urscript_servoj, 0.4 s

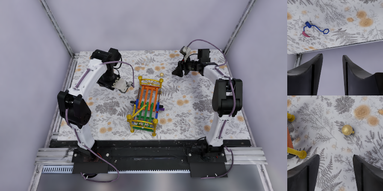R joints 1 115 84 -13 -52 -26, 485 -171 131, 43 80 -42, 82 -54 -18, 49. L joints -21 105 103 -86 -10 93, 348 245 192, 10 15 -98, -91 41 -3, 30. Camera -180 10 949, 51 2 -86, 0 -100 -2
servoj([0.0147, 2.0017, 1.4579, -0.2232, -0.9013, -0.4455]) # right
rq_move(108) # right
servoj([-0.3724, 1.8307, 1.8057, -1.5074, -0.1708, 1.6259]) # left
rq_move(164) # left

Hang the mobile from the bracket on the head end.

servoj([-0.0156, 2.1496, 1.2597, 0.1619, -0.9476, -0.6154]) # right
rq_move(106) # right
servoj([-0.2159, 2.2476, 2.0976, -1.3998, -0.2665, 1.4742]) # left
rq_move(166) # left
